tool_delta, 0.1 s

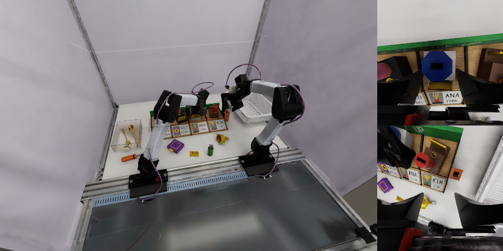R 261 611 819, -40 82 41, 88 20 44, 89. L 47 693 878, -10 71 70, 99 2 11, 89. Camera 756, 0 68 74, 100 0 0

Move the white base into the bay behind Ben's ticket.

L512502498498501498500
